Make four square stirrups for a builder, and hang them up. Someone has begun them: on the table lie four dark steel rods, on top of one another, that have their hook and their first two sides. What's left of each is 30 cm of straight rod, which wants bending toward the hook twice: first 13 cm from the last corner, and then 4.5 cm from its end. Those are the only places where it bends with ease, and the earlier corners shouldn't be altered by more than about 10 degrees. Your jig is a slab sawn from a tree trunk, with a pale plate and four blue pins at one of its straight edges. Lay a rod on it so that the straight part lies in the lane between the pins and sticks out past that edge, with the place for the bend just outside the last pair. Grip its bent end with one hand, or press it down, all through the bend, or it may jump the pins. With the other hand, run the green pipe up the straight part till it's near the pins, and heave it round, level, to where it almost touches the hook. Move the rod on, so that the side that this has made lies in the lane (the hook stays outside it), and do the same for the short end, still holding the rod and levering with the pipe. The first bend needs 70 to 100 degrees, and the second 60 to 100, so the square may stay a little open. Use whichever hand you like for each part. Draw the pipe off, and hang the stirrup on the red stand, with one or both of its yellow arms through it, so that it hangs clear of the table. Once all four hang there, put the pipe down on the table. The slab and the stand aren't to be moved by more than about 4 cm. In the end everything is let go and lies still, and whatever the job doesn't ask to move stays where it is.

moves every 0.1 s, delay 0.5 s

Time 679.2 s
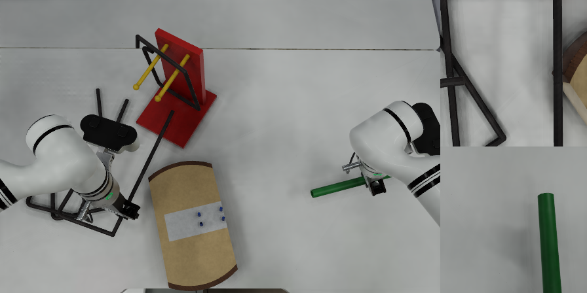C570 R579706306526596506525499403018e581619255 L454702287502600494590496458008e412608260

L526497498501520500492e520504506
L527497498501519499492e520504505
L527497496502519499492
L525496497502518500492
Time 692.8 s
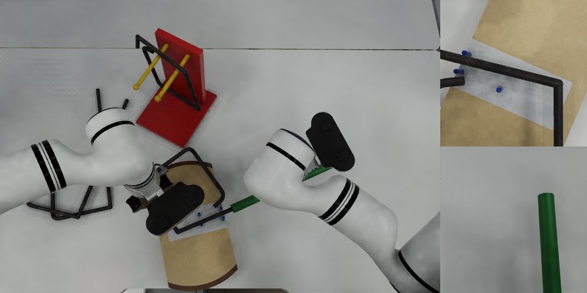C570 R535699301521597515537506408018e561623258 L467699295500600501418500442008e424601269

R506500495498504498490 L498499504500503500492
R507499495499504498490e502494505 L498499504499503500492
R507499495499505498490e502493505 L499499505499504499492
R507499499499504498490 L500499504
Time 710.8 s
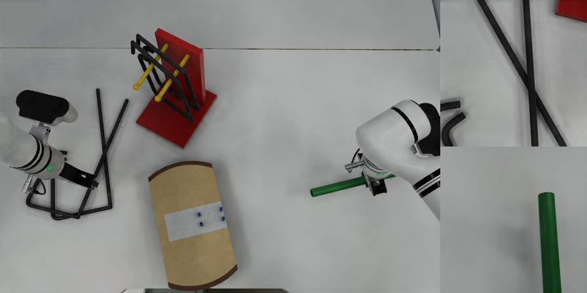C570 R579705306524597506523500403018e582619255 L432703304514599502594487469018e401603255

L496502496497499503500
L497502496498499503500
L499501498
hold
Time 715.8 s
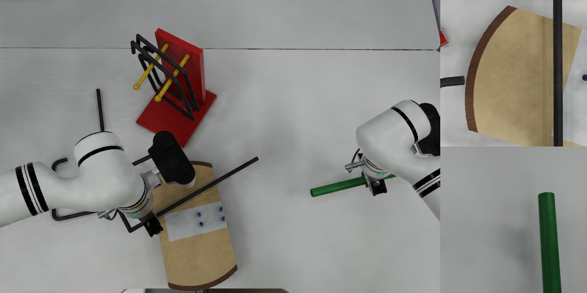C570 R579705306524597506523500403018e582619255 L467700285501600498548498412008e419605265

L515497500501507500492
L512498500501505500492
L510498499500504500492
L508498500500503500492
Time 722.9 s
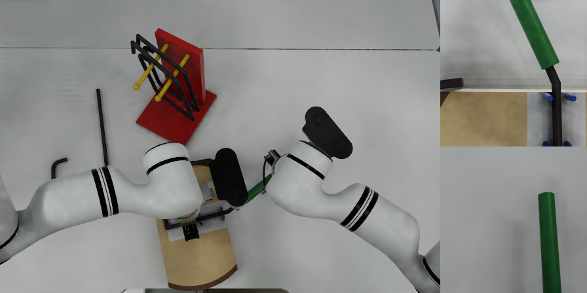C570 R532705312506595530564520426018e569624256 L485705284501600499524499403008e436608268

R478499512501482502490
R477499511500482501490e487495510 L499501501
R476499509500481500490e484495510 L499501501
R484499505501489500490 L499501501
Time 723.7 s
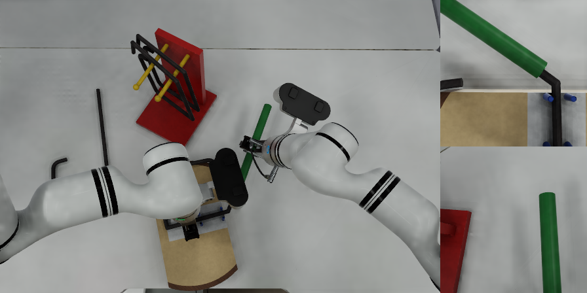C570 R516705323477592533589533470018e572621258 L485705284501600499524499403009e436608268

R490498500500495500490
R488498500500493501490
R489499500500494501490
R491499500500496501490
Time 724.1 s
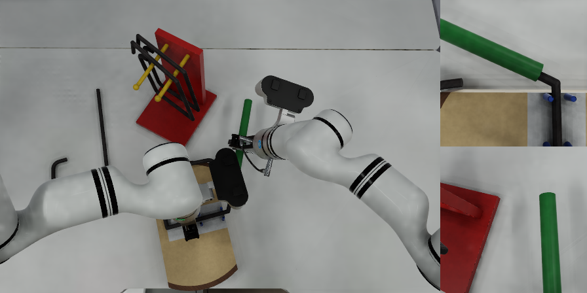C570 R510705325471591528593534487018e568618261 L485705284501600499524499403009e436608268

R491499500500496501490
R491499499500496501490 Le503497502
R491499499500496501490 Le503497502
R491499499500496501490
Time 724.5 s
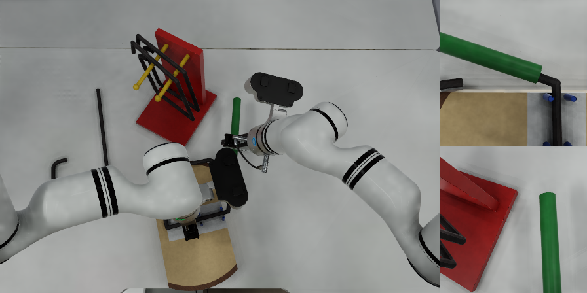C570 R507705325469592526594533494018e565617263 L485705284501600499524499403009e436608268

R493499499500497501490
R495499499
R496499500
R496499500
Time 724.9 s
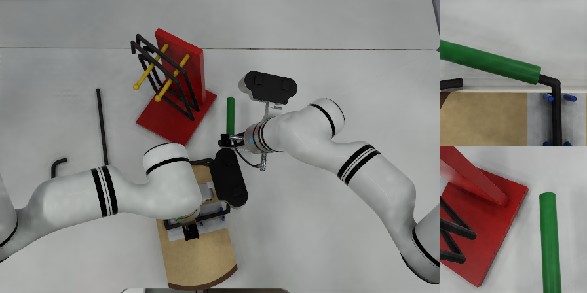C570 R505705325468592524594533500018e563616264 L485705284501600499524499403009e436607268

R496498499
R497498499
R498499500
hold
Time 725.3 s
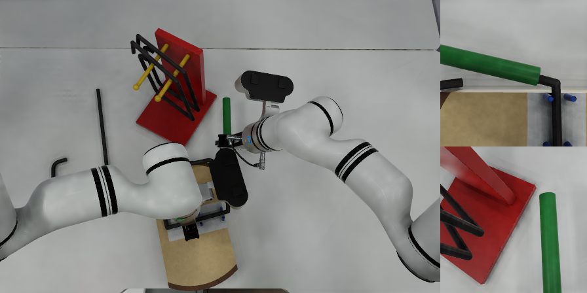C570 R504705325467592523594534502018e562616264 L485705284501600499524499403009e436607268

hold
hold
hold
hold
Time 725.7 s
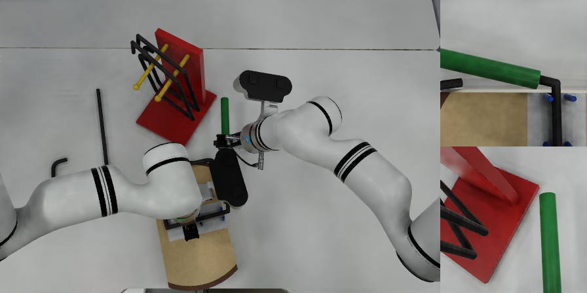C570 R503705325466591523594534502018e562616264 L485705284501600499524499403009e436607268

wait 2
R502495502501501499490 L500495501501500501492
R503489503 L500489500
R506487503501503500490 L500485500501503501492
R509487502500506500490 L500486499500505500492
R517492499500511499490 L499490497499510500492
R523495497500515499490 L497493496499515500492
R526499495500516499490 L496496496499517500492
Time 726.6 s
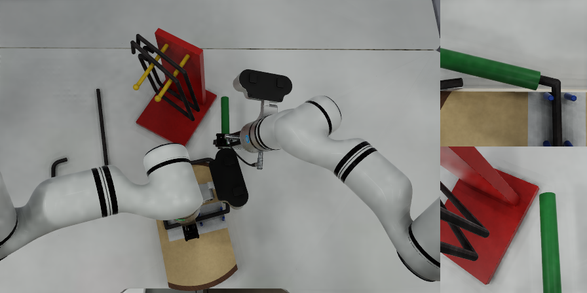C570 R503703325467591524594534501018e562616264 L485704284500600500524500403009e436606269

R526500495500517499490 L495498496499517499492
R525501493500517499490 L494499498500517499492
R525502491500517499490e512515483 L493499498499517499492
R524502489500516499490e509516482 L493499499499516500492e492502498
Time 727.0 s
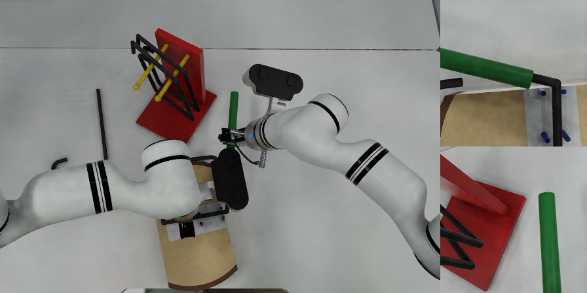C570 R507699325470591528593534489018e567615263 L484700284499600501512501401009e435603270

R522503487500517500490 L491500500499516500492e492503497
R521503486498517497490 L489500501499516500492
R521502486497517494490 L489500502499516500492
R518501485496516493490 L489500505500516500492
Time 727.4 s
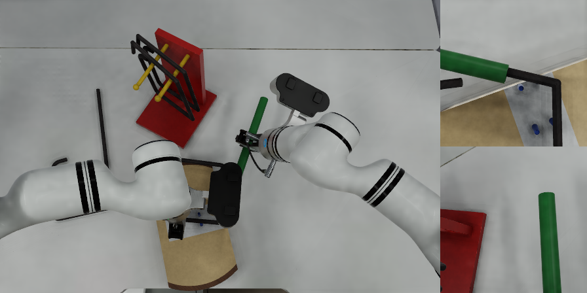C570 R516698323478591534588534466018e573619259 L481699284499600501485501401009e432602270

R516500484495516493490 L488500506500516500492
R514499483494517494490 L488499507499516500492
R514500483494517494490 L488499508499516500492
R513500483494516494490 L488500509499515500492
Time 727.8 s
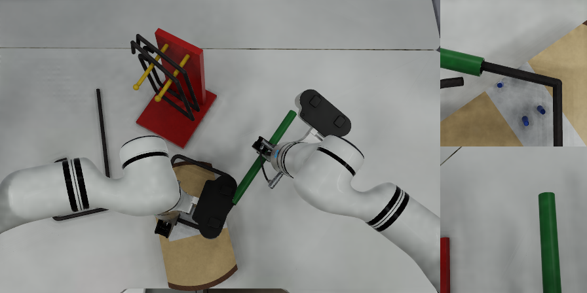C570 R525698318489592537576531443018e574623254 L477699285499600501460500408008e429602270

R513500482494517494490 L488500510499515500492
R508499490496510497490 L493500506500508499492
R506499490496508497490 L495500506500507499492e497503498
R508500487496511497490 L495500508499510500492
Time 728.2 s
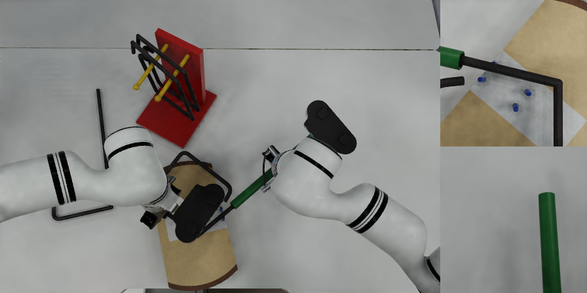C570 R532699310507596528559519421018e568624256 L472699289499600501435500424008e426600270

R506500488496510497490 L493500508499509501492
R506500493497505498490 L497499503499505500492
R505500494498504498490e501494506 L499499503499504500492
R505500493498506498490e501493506 L499499505500505500492
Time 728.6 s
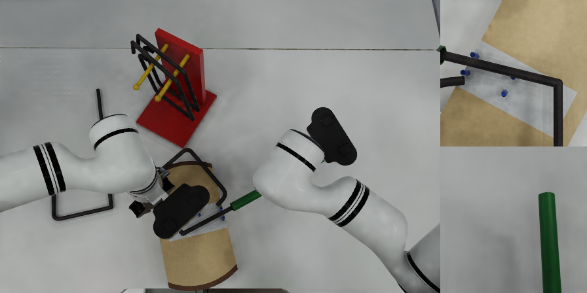C570 R534698305516597520546511412018e563624257 L469699293500600501424501435008e424599270

R506499495498505498490 L499499505500504499492
R506499495498505498490 L499499504500504499492
R506500495498505498490 L498499504499503500492
R505500495498504498490 L499500503499503500492
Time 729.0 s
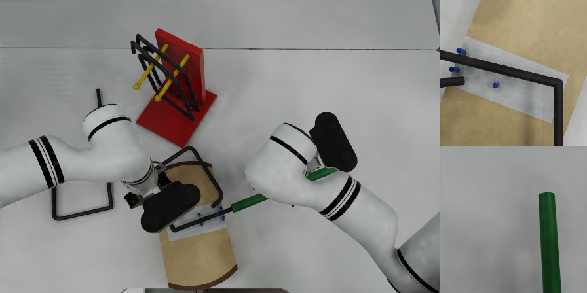C570 R535699300520597513535505406018e560623258 L466699296499600501416500446008e424599270

R505500495498504499490 L500499503500503500492
R504500495498503499490e502494505 L500499502
R504500497e503494505
R505499501
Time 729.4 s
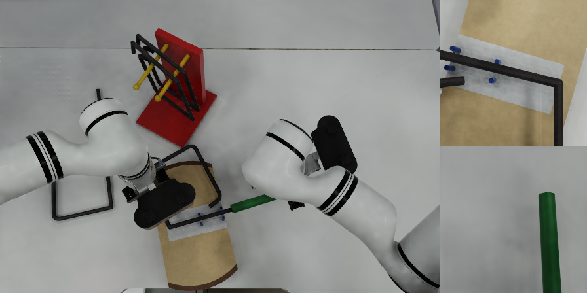C570 R536698298522597509528502404018e560621260 L465699298500600501413500451008e424599270

R505500500
R505500500
R505500500
R504500500
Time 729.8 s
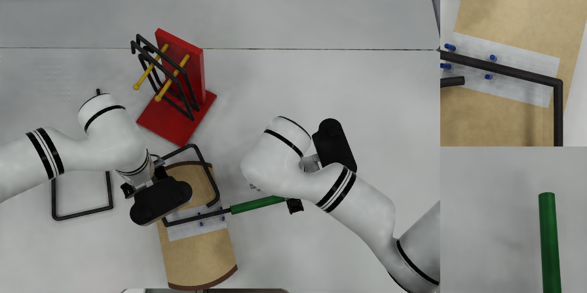C570 R536698296522597505524500403018e560621261 L465699299500600501411500454008e425598270

R502500500
hold
hold
hold
hold
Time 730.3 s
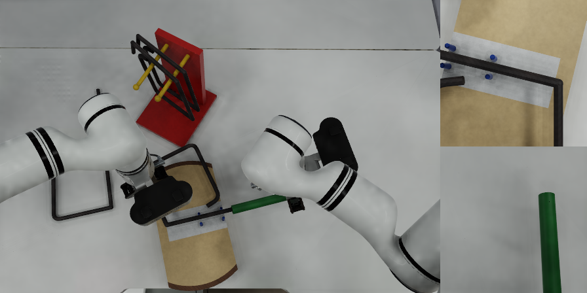C570 R537698296522597506524500403018e560620261 L465699299500600501411500454008e425598270

R500503500 L501503500502501499492
R500506500500501500490 L502506501504500499492
R499509499 L500510500
R499511498 L499511500
R499511498 L500511499
R499510499 L501510499
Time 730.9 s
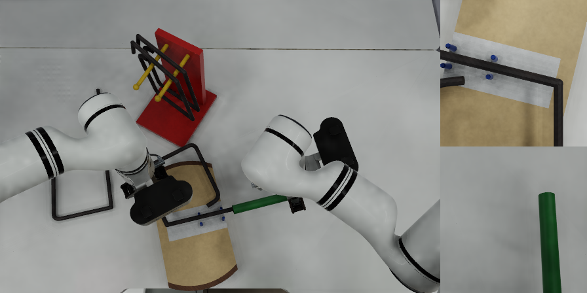C570 R538699297523597505524500403018e560620261 L466699300500600502411501454008e424599270

R499508499e503497502 L501508499499501501492
R499506499e503496503 L500507499498501502492
R497501509502492501490 L501504500
R494500517503485502490
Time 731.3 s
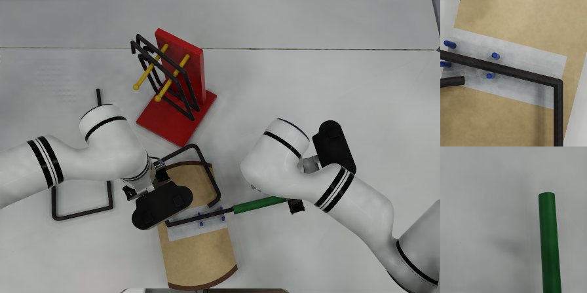C570 R538702297523597505523500403018e560621261 L466703300500600504411502454008e424600269

R492500519503483502490
R491500519504483502490
R489500519504482502490
R488500519503482503490
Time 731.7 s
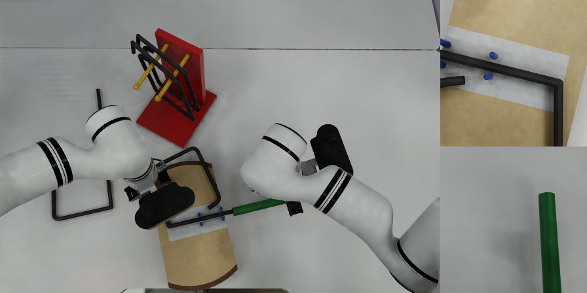C570 R537705297523597506526500403018e560620261 L466705300499600503411501454008e426602269

R486500518503482503490
R485500517503482503490
R483500516503481504490
R483500515503482504490
